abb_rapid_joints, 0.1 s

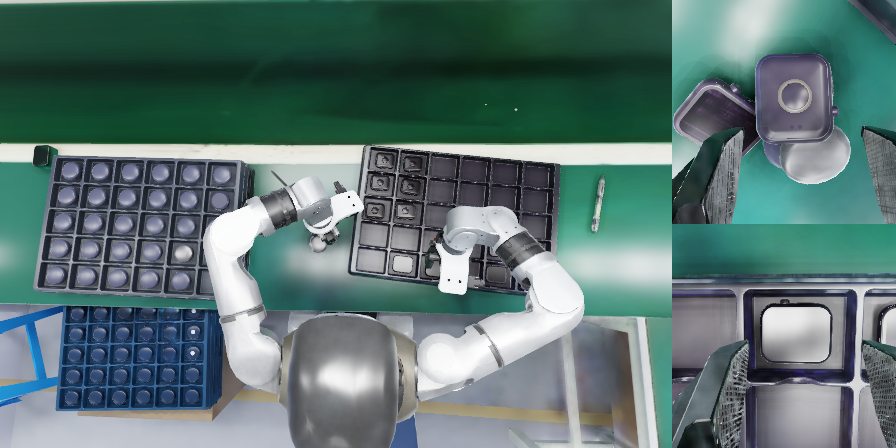R joints -76 -78 87 -2 6 -57 78, 156 -194 76, -39 2 -92, 10 99 -3, 47. L joints -102 36 -94 9 -108 75 1, 232 53 53, -13 -6 -99, -85 -50 14, 50. Camera 141 -2 838, 13 5 -99, 2 -100 -4
T_ROB_R: MoveAbsJ [-76.5,-77.6,86.5,-2.1,6.1,-56.8,78.5], vmax, fine, tool0;
T_ROB_R: g_MoveTo 46.8;
T_ROB_L: MoveAbsJ [-101.9,36.3,-94.1,9.1,-108.4,75.2,0.9], vmax, fine, tool0;
T_ROB_L: g_MoveTo 49.9;

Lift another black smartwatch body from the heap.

T_ROB_R: g_MoveTo 46.0;
T_ROB_L: MoveAbsJ [-98.6,35.1,-95.3,9.8,-107.0,72.3,2.9], vmax, fine, tool0;
T_ROB_L: g_MoveTo 50.3;
